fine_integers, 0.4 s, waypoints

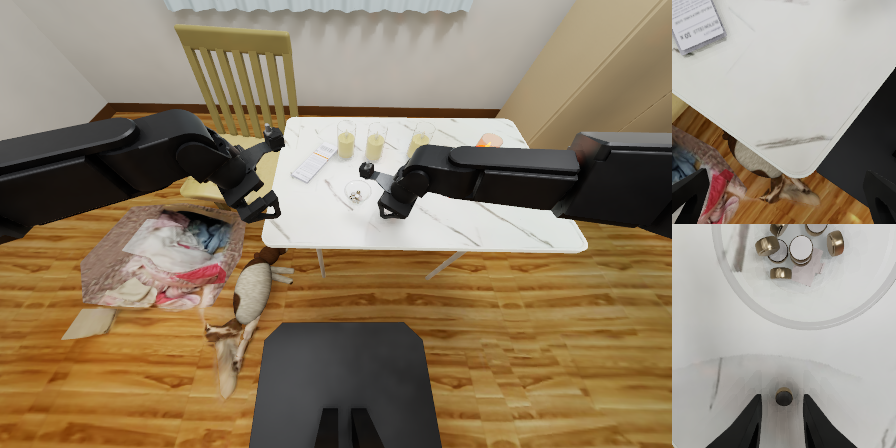R 512 -101 21, 10 18 -98, 86 -51 0, 25. L 483 171 121, 19 -28 -94, -82 -57 0, 99. Base. Camera 218 24 468, 50 0 -87, 0 -100 0
51232,-10078,2127,-26209,-15012,-2773,2513,48350,17115,12088,26100,-13715,4554,9900,0,0,0

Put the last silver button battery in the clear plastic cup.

51259,-10307,1292,-26235,-15001,-2780,2574,48366,17114,12103,26107,-13711,4557,9938,0,0,1
